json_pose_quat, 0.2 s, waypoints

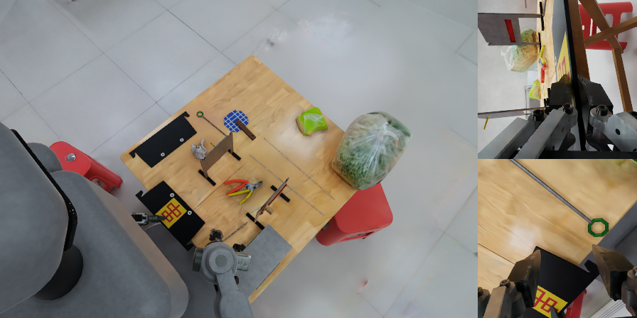R 181 -34 93, 8 29 -95, -79 -57 -24, 52. L 108 168 9, 79 -59 -19, -15 12 -98, 10. Camera 171 -177 1111, 26 28 -93, 73 -68 0
{"right": {"position": [0.181, -0.034, 0.093], "rotation": [0.150, -0.885, 0.440, 0.027], "gripper": 0.052}, "left": {"position": [0.108, 0.168, 0.009], "rotation": [0.286, -0.346, 0.690, -0.568], "gripper": 0.010}}

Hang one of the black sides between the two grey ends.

{"left": {"position": [0.106, 0.169, 0.013], "rotation": [0.284, -0.347, 0.693, -0.564], "gripper": 0.000}}
